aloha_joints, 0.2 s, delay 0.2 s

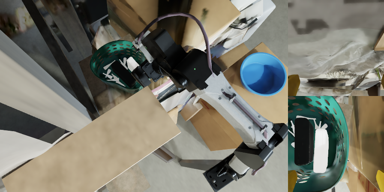R joints 14 105 114 -67 5 0, 438 -214 153, 54 5 -84, 20 -98 6, 94. L joints 41 40 65 -65 33 25, 192 362 191, 84 2 -54, 3 -100 0, 94. Camera 204 -45 859, 21 -13 -97, -53 -85 0
[0.724, 0.696, 1.140, -1.142, 0.579, 0.434, 1.00, 0.246, 1.826, 1.998, -1.174, 0.090, 0.007, 1.00]

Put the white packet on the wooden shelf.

[0.724, 0.696, 1.140, -1.142, 0.579, 0.434, 1.00, 0.310, 1.890, 2.082, -1.145, 0.157, 0.075, 1.00]
